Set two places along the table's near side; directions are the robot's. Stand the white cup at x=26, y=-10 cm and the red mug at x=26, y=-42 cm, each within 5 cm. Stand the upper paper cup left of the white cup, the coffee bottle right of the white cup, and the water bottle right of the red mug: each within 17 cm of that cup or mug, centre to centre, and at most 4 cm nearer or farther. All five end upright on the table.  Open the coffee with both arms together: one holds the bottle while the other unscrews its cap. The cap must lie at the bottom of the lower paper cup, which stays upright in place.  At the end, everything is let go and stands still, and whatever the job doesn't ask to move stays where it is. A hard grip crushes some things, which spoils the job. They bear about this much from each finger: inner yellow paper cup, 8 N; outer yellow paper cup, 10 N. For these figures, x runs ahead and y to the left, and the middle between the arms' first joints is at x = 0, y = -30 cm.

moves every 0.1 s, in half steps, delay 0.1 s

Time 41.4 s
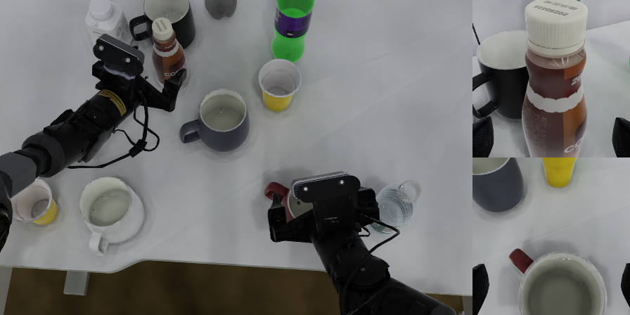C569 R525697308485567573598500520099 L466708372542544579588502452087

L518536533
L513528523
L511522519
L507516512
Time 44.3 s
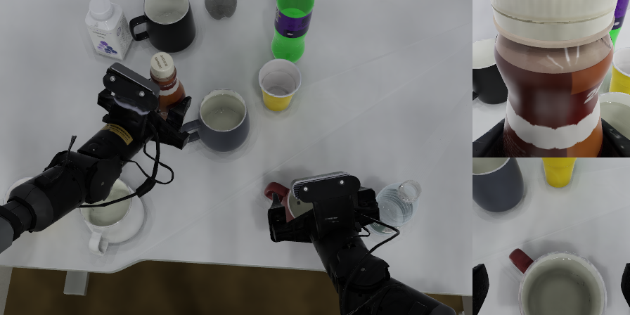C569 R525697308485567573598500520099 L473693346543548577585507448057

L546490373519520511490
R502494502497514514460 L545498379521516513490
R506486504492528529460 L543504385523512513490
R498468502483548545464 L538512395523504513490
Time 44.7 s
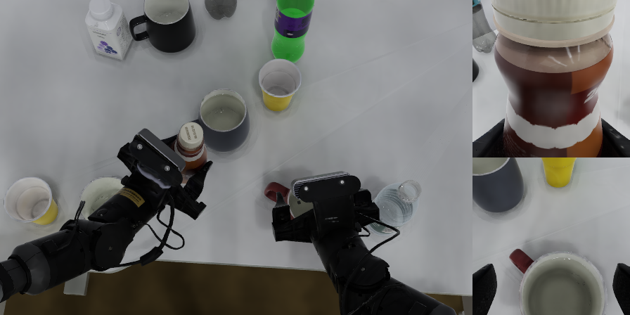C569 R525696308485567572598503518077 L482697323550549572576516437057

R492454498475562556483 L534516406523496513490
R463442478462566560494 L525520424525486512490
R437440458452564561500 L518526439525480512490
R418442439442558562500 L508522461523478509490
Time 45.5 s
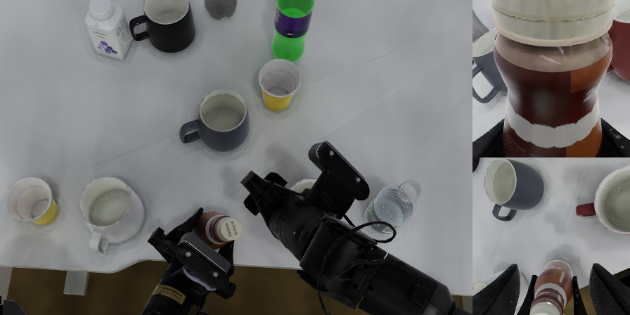C569 R506675297476587543564548439051 L489709301536542583576539448057

R445492449443530526500 L504490506506496494490
R464504468459522515500 L506482506508500494490
R477508481470516508500 L506480506508500494490
R488510493482510503500 L504480506508500494490
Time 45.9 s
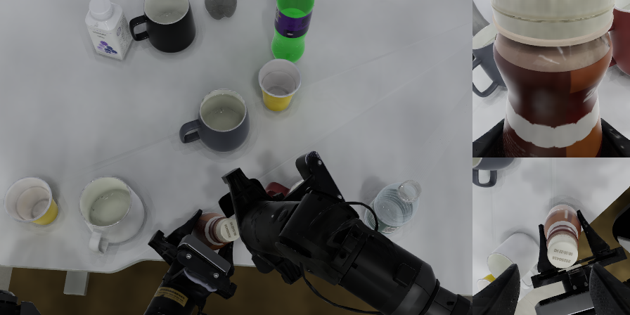C569 R499674290470592525550538422051 L489711301535542584577538449057

R494508498490506501500 L504480506508500494490
R498506500494504500500 L504482504506500496490
R498506502 L504488502
R498506502 L502492500
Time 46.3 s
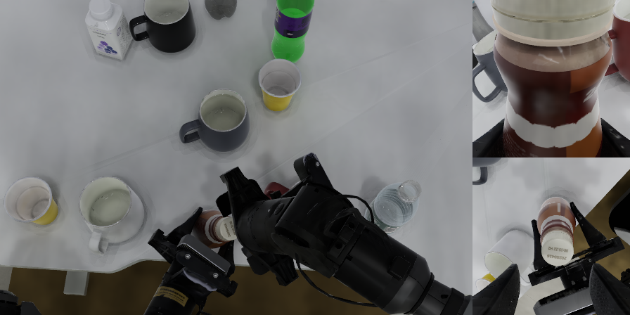C569 R499674290470593522548535419051 L489709302535539585578538450057

R498506502 L502494500
R498506502 L502494500
L502496500
hold
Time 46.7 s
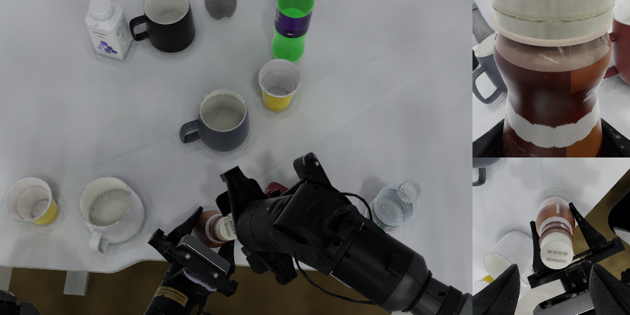C569 R498674290470593521548534419051 L489709302536539585578538450057

hold
hold
hold
R494514502500500498500
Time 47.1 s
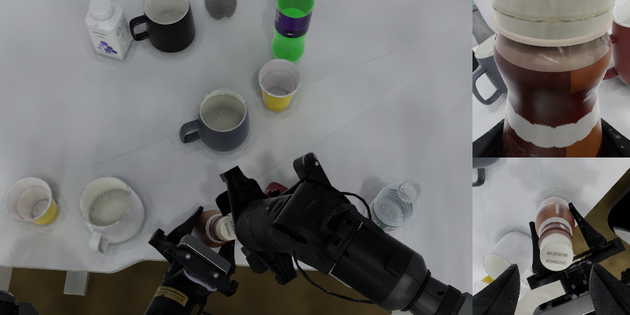C569 R498675290470593521547533418051 L489708302536539585578538450057

R490528505
R486538507498500496500
R486544507
R488540505
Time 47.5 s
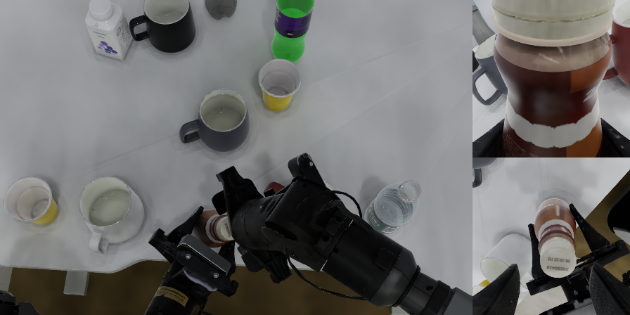C569 R497679291472594520547532418051 L490708302536539585578538450057

R490534505500500498500
R492526502
R496522502500498498500
R498516500
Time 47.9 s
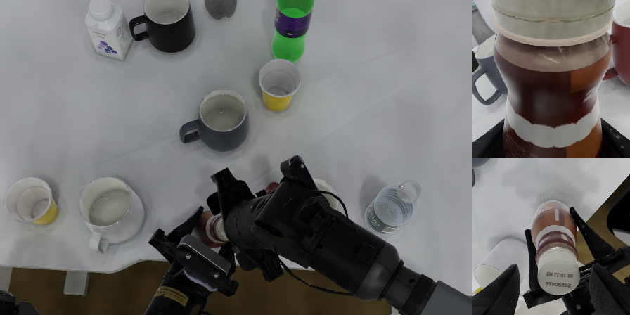C569 R495683292472594520547531417051 L490708302536539585578538450057

R500510500
R500508498500498498460
R500506498500498498460
R502506498500498498463
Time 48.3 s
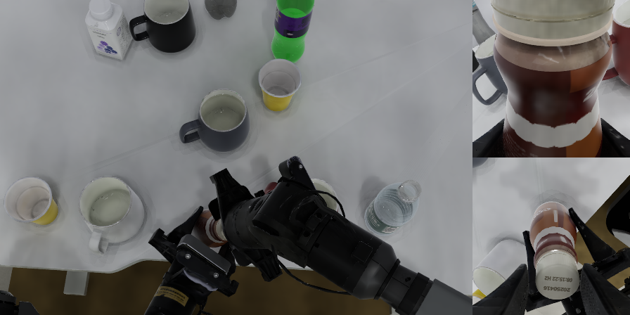C569 R495684292473594519547530417031 L489708302535539585578538450057

R500504500502498500470
R500504500502498500470
R500504500502498500470
R500504502510472493490
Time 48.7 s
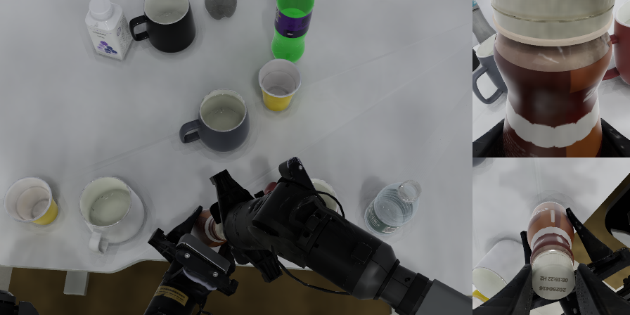C569 R495684292473594519547530417031 L489708302535539585578538450057

R500504502517444487490
R500502502529408478490
R500502500536384474490
R502502500540370469490
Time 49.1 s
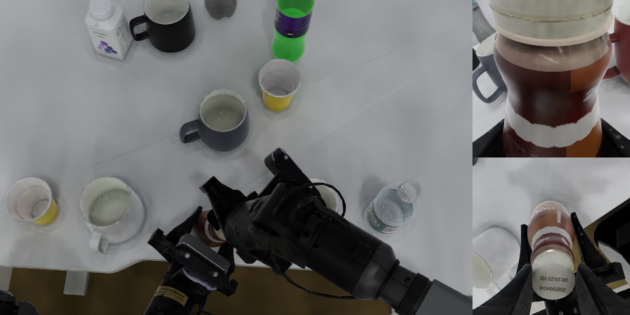C569 R495684292473594519572533439031 L489709302535539585578538450057

R502500500542366469490
R502498500542368469490
R504496500540370469490
R504492500540370469490
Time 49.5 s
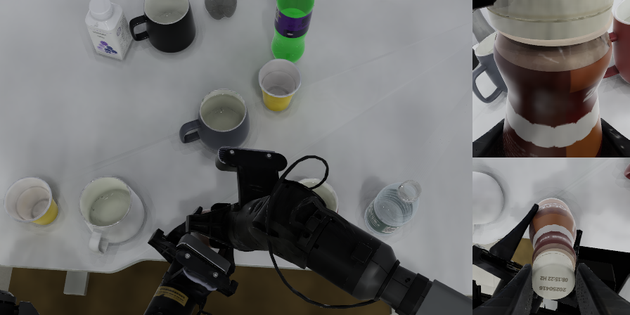C569 R496684291473594519595523520031 L489709302535539585578538450057

R506490500540370469490
R506492498540370469490
R504492498540370469490
R506490498538376472490 L500496500
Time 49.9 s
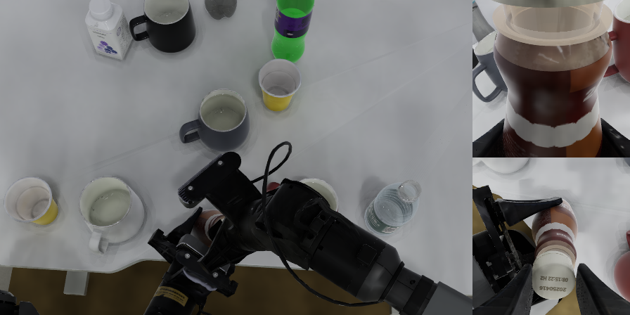C569 R496683291473594519565503576031 L489709301535540585578538450057

R506486498536382472490
R508480496527412478490
R510472495519440485490
R510476497510470493490
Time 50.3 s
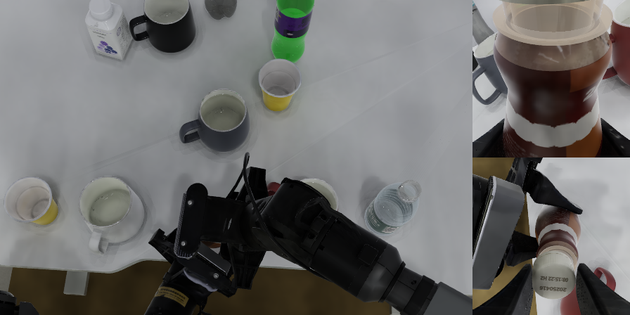C569 R497682290474595519510483598031 L490708301536539585578538450057

R508480500506488498490 L496504502
R506482500 L494506502
R506484502 L494506502
R506484502 L494506502
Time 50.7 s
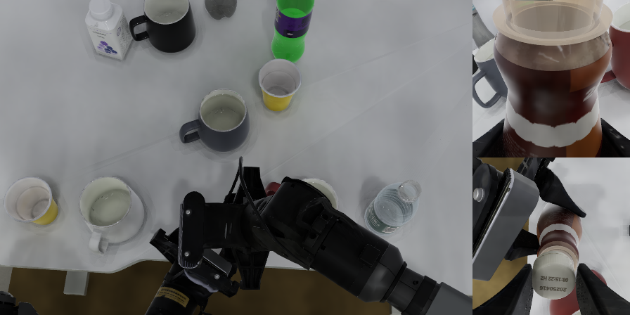C569 R498682290474595518500481598031 L490708301537538585577538450057

R506484502 L494506502
R504486502 L496506502
R502490502 L496506500
R502496502 L496504500
